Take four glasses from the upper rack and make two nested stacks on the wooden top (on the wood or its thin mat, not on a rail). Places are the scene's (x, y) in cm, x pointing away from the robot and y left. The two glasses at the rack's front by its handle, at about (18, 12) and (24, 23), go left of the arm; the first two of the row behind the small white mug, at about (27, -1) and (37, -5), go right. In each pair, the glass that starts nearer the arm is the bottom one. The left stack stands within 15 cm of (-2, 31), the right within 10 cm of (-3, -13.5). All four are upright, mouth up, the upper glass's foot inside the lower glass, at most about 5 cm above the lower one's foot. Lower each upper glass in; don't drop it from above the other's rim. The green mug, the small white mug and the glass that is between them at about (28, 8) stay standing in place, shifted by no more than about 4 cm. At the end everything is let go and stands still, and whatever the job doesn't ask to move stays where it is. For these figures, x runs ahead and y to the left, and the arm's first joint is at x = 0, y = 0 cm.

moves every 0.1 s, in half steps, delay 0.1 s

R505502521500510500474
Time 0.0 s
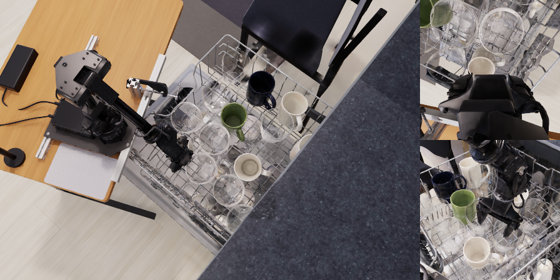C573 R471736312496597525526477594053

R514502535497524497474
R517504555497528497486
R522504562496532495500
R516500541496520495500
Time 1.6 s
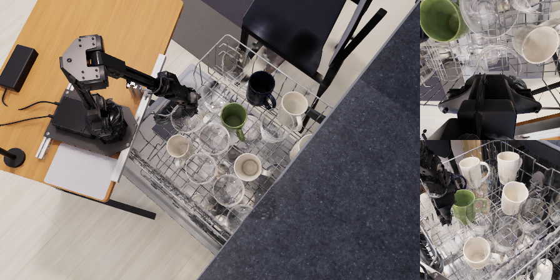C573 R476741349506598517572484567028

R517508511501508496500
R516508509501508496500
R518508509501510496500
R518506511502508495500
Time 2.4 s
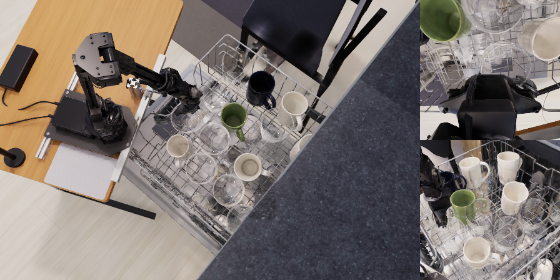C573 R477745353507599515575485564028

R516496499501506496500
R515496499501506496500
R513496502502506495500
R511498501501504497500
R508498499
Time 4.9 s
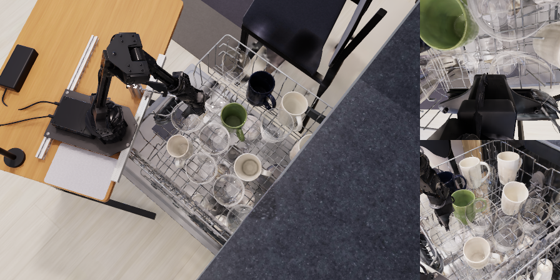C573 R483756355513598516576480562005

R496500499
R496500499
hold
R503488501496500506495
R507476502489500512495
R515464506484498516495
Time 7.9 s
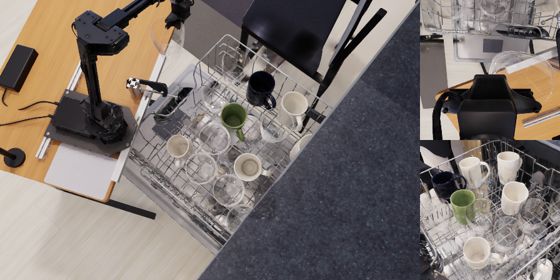C573 R465714402493599490555512583005

R450492538504494499495
R441492544504490499495
R458494531504492499495
R460502526504496499495
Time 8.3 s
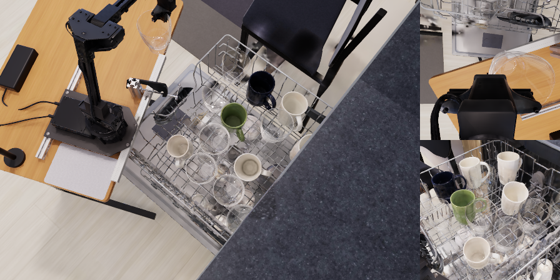C573 R457714407494599490552512585005

R457510528
R459512529506496498495
R462510526506494498495
R472514518
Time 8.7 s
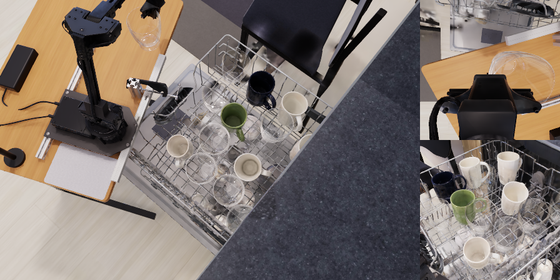C573 R450716410494599489551513585005

R481516513
R485514512
R487510511
R489508512
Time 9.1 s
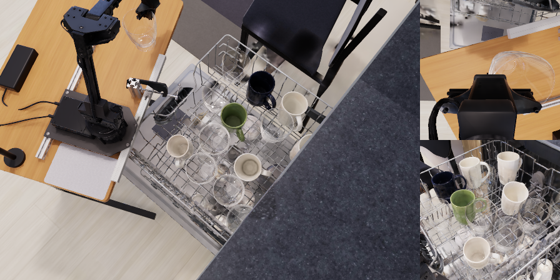C573 R446720411495599489550512586005

R489508512
R489508512
R489508510
R493504509
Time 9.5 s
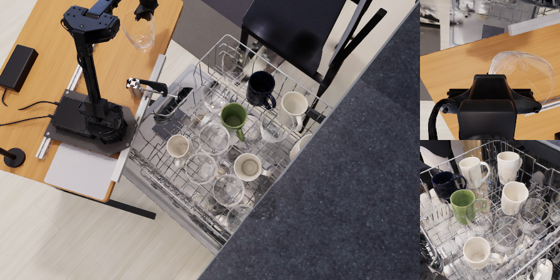C573 R445722412495599489550512586005

R494498508
R494500508
R497498510
R497498510
R494498508
R498500507
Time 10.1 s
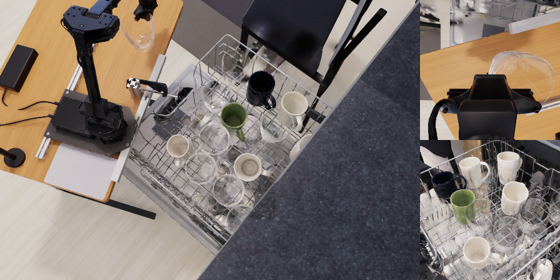C573 R444722412495599490550511586005

R499500504
hold
hold
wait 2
R501498502500500500523
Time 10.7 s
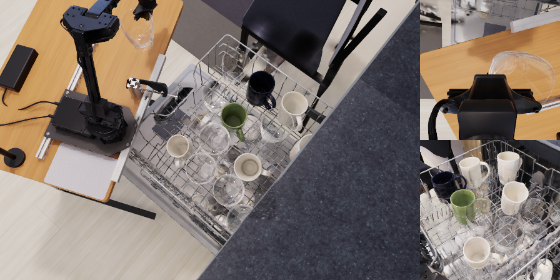C573 R444722413495599491550510586005

R500498500500500500523
R500496500500500500516
R502492499
R504470501
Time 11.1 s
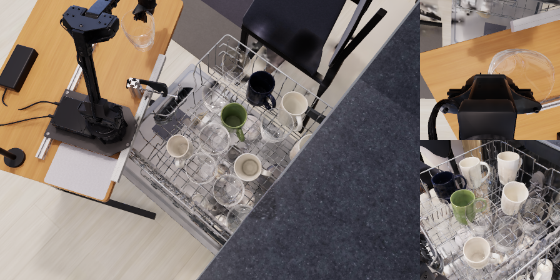C573 R444722413495600491550510586026

R504448501
R521442487502502499500
R536448475504504499500
R545472459501506497500
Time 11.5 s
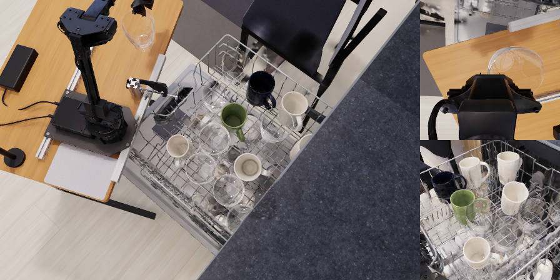C573 R446713413496600494551507586026

R556492447501508496500
R554502448501508496500
R555506449502508495500
R558508446502506495500
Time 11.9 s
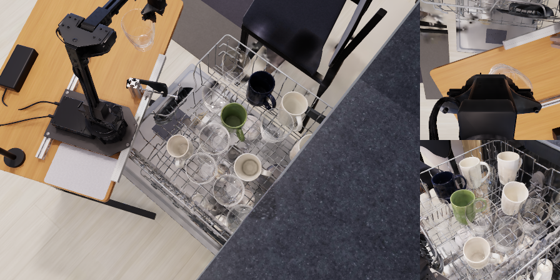C573 R454712405496600496556505583026

R559508444502506495500
R539504461501506496500
R538506462501506496500
R547510452504504494500
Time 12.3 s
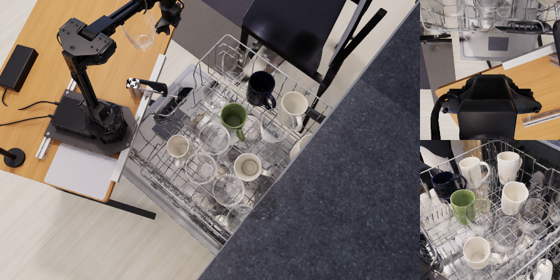C573 R463713397499600499560501580026

R554514443502506495500
R537506460501506496500
R531514462501504497500
R541526452501504496500
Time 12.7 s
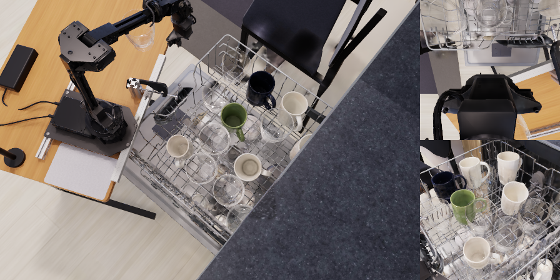C573 R472716390502600503563497578026

R542532445501508496500
R536540445501506497500
R530550447501506497500
R529554450501506497500
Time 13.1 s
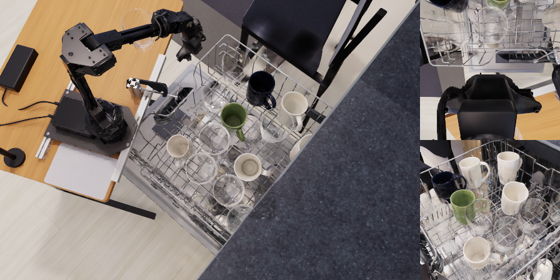C573 R479722381506600507566491575026

R515536465
R515536465498504501500
R522548459501504497500
R525560449500506500500
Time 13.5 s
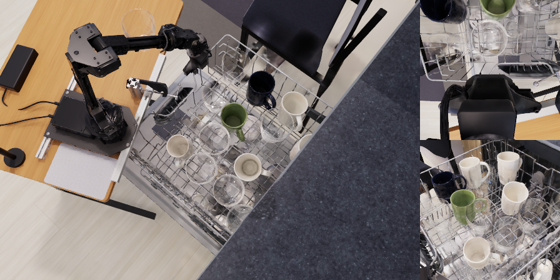C573 R484730375510599509567487573026

R511540464
R507540470499504503500
R508552468
R505556465499502503500
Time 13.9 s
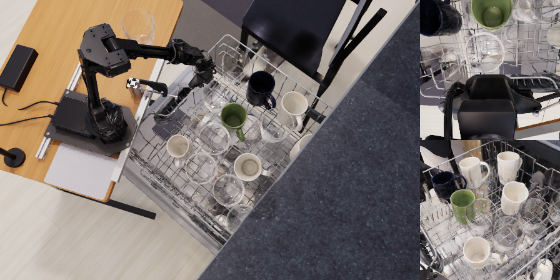C573 R488739369511599510569485571026

R501542472
R497534480
R494532483498500501500
R493530486
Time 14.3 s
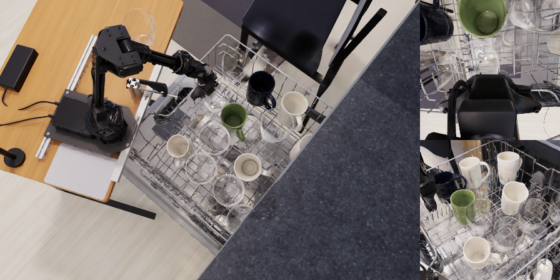C573 R488747365512599510570485570026

R494524487
R494520487
R496518489
R496518489
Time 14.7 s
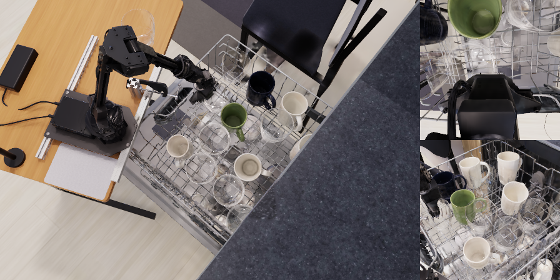C573 R487751364512599510570484570026

R496518489
R494516489
R495512491
R497506492
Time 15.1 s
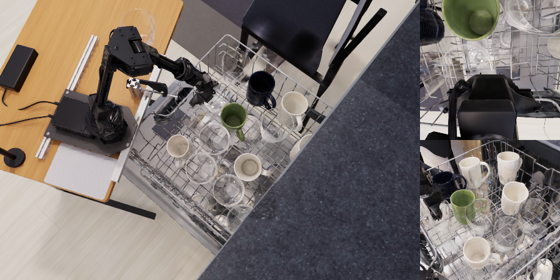C573 R487754363512599510570485570026

R498504494
R497504492
R498502494
R497504492
R496502495
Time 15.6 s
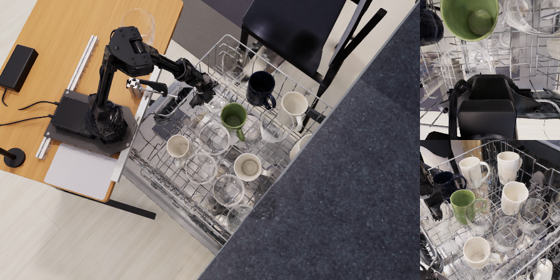C573 R487754363512599510570485570026

R497502497
hold
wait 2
R501518502
R505532502
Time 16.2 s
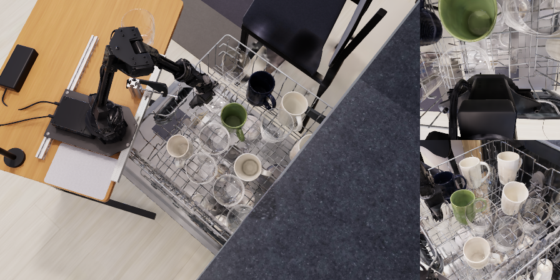C573 R487755362511599509570486570026

R506534504
R506526504
R508520506
R505522502
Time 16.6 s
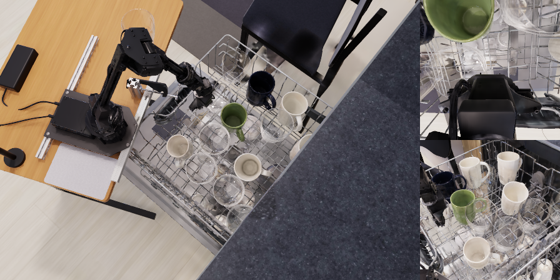C573 R486761362509599509570487570026

R508516504
R508514506
R508512506
R508512506
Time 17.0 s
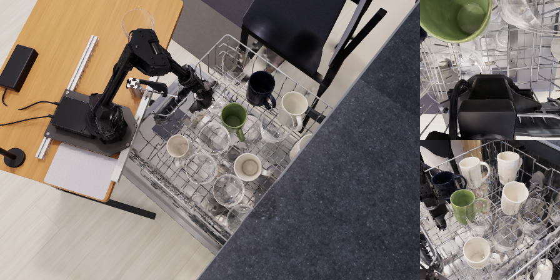C573 R486765362508599508570488571026

R508506504501502497473
R506502504501502497473
R506498504501500497487
R503500503
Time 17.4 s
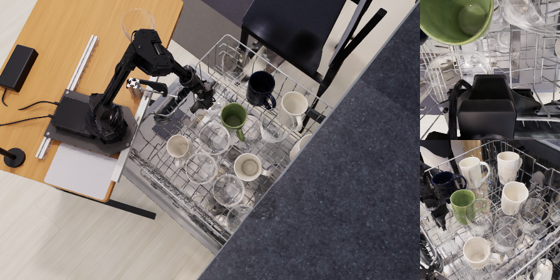C573 R487766362510599509571487570004

R503500503
R503500503
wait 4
R501474502501500502496
R498446501
R496416501499500504496
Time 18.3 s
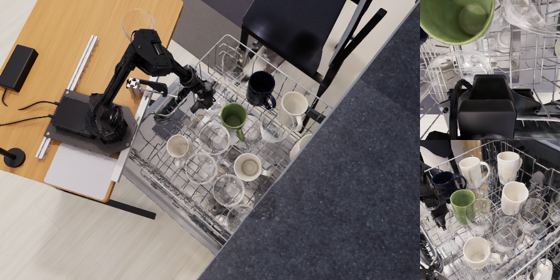C573 R486764362508599508570489570004

R504390505
R506384506503502497496
R501386504502502499496
R493386511502498499496
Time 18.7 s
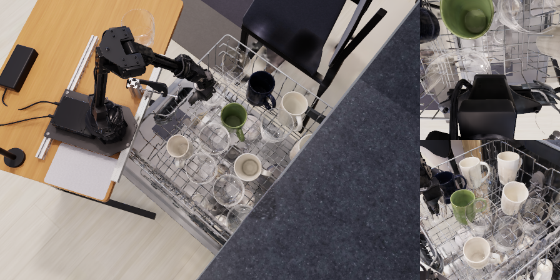C573 R485744361502600506570495571004

R492382520504496494496
R481380532506492492496
R473380537506490492496
R466380541506488492496
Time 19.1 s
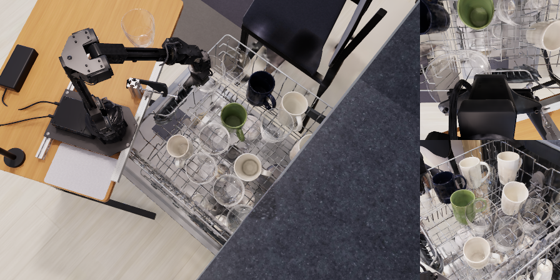C573 R482726365502600506567494574004

R463382540506488492496
R451392542506488492496
R442402546506488494496
R426412549506486494496
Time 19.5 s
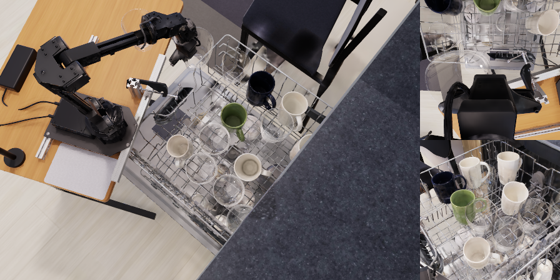C573 R473706373502600508562492578004

R420420549506484494496
R424436543504486494496
R434452535504490494496
R438458530503492497496
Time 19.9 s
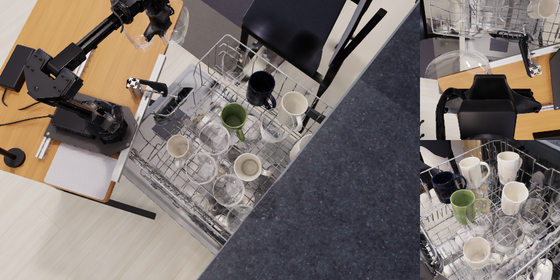C573 R457694383503600508554491584004

R462468517503494497496
R462478517505496496496
R446484523
R443484524
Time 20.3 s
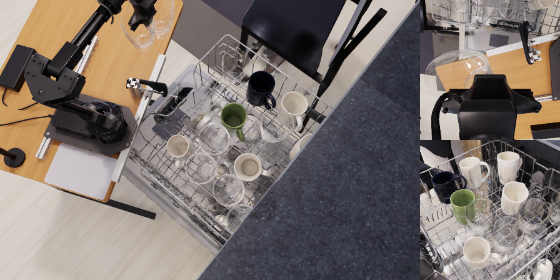C573 R450691387503600508552491585004

R452486521504496499496
R465488514
R472492512
R474494511
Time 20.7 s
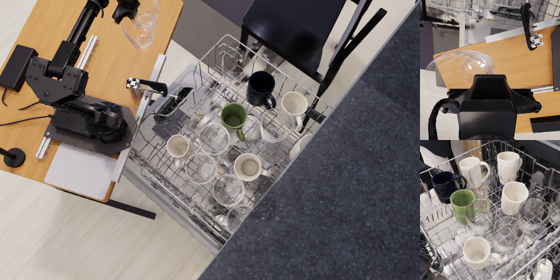C573 R440691391503600509551490586004

R479494507
R483492506
R487492505
R487492505
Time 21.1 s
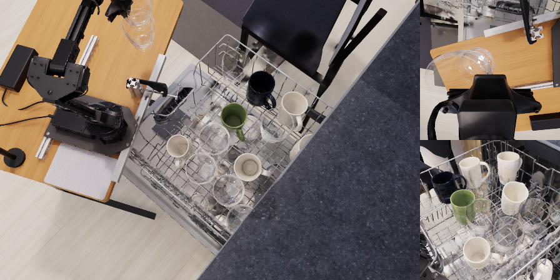C573 R436691393504600508550491586004

R487492506
R487492506
R491490503
R496490499
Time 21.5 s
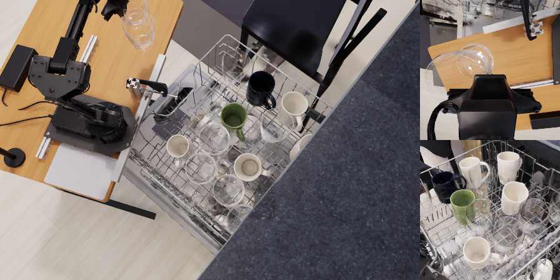C573 R434692394504600508550492586004

R499488498
R501490497
R502490499
R499490498
R500492500
R500492500
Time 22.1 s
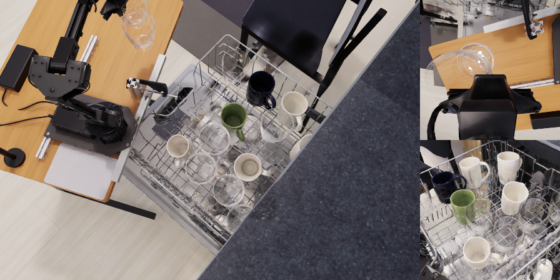C573 R434692394504600508551491586004

R499494498
hold
hold
hold
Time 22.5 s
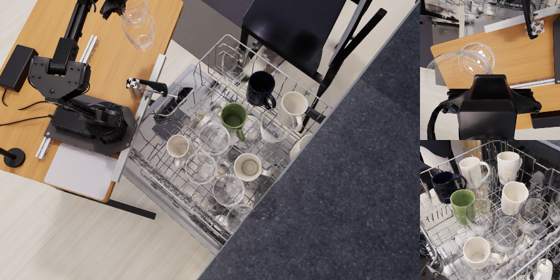C573 R434691394504599509551490586004

hold
R502514506
R505528509
R504554507
R503574503
R501552497
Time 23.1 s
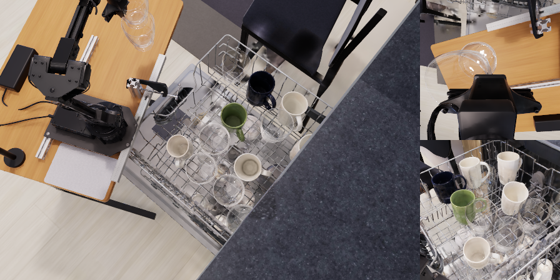C573 R434696395505599511550488586004

R501546497
R503550501
R501554497
R501544497
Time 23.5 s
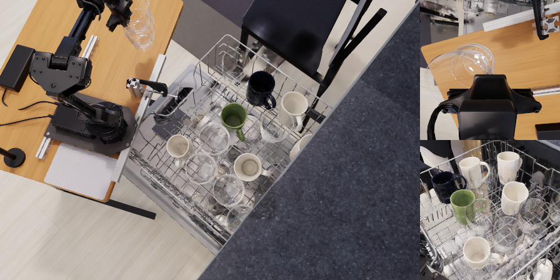C573 R433705395505599510550489586004

R502534499
R502530499
R501528497
R501526497
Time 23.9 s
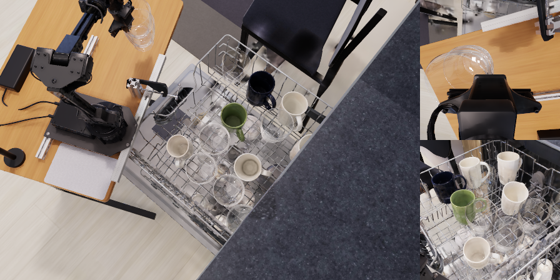C573 R433711395505599510550489586004

R501524497
R499524498
R499524498
R501520497
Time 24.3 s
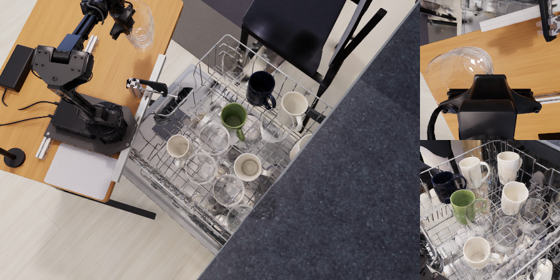C573 R433714395505599510550489586004

R501514497
R501510497
R501510497
R501510497
R499510498
